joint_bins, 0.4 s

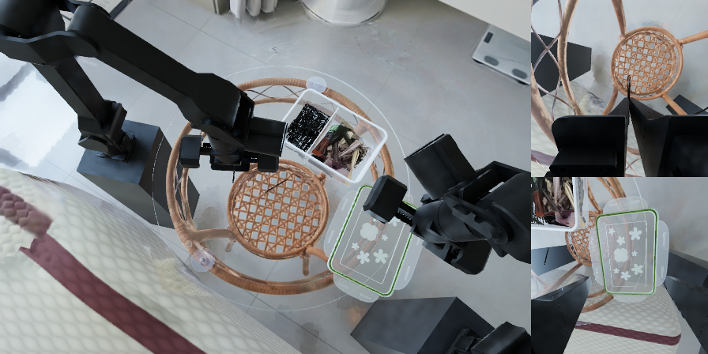R joints -15 76 60 -65 -2 63, 104 -176 130, 4 16 -99, 1 -99 -16, 86. L joints 1 93 51 -47 0 -98, 84 154 20, 1 -1 -100, 45 -89 1, 0. Camera -114 -41 721, 29 17 -94, 51 -86 0

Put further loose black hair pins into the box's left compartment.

128 128 128 128 128 128 255 148 137 188 77 128 148 0
